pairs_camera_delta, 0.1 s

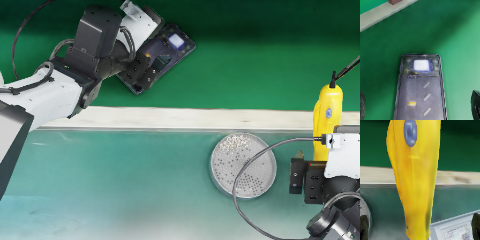R 257 63 797, 12 -48 87, 99 0 -14, 98. L -62 -146 886, 51 -36 78, 72 68 -16, 98. Camera 865, 15 -36 -92

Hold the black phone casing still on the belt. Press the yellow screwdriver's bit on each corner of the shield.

R: position x=-5 y=+1 z=-2 rotation rx=-0.4 ry=-1.6 rz=+0.1 grip=+1 | L: position x=-3 y=+0 z=+0 rotation rx=-0.1 ry=-0.3 rz=-0.2 grip=+1
